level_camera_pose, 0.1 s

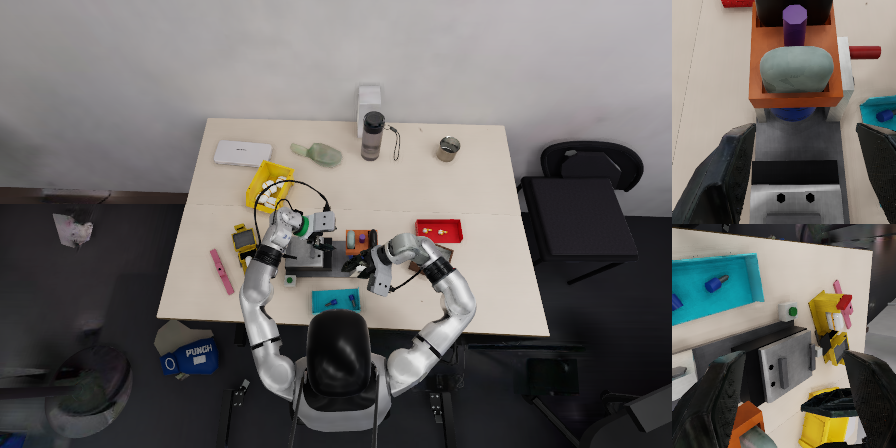R 29 844 244, -68 71 -18, -73 -68 9, 56. L -20 878 356, 73 68 -2, -4 1 -100, 57. Camera 1058, -1 91 41, 100 2 0
R507711311432571482427432509056 L495719339573568498496501400057

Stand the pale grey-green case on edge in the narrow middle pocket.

L498718340575566500499501400058
